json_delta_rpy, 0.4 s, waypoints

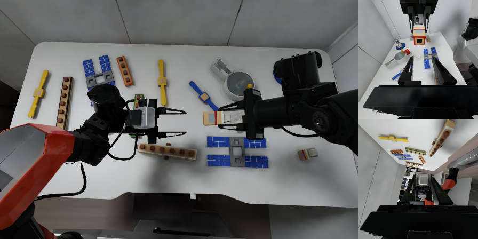R 344 -69 231, 8 74 -67, -97 -10 -22, 31. L 334 29 199, 11 -98 -15, -98 -7 -21, 43. Camera 178 23 690, 32 2 -95, 8 -100 0

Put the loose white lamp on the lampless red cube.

{"right": {"grip": 0.00}, "left": {"position": {"x": -19.2, "y": 55.8, "z": -49.5}, "rotation": {"roll": 32.1, "pitch": 5.2, "yaw": 1.2}, "grip": 0.56}}
